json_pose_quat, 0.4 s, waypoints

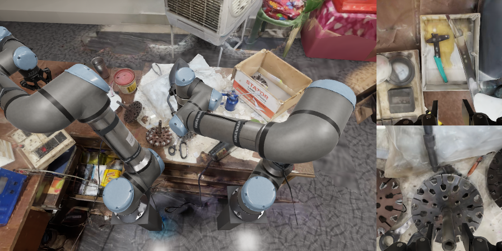R 380 9 116, 0 0 -100, 44 -90 0, 38. L 512 693 201, 0 -1 -100, 67 -75 1, 32. Camera -187 -4 1056, 49 0 -87, -1 -100 -1
{"right": {"position": [0.380, 0.009, 0.116], "rotation": [0.001, 0.974, 0.225, -0.001], "gripper": 0.038}, "left": {"position": [0.512, 0.693, 0.201], "rotation": [0.003, 0.935, 0.356, -0.001], "gripper": 0.032}}

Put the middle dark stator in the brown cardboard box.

{"right": {"position": [0.380, 0.010, 0.112], "rotation": [0.000, 0.974, 0.225, -0.003], "gripper": 0.000}, "left": {"rotation": [0.003, 0.932, 0.362, -0.001]}}
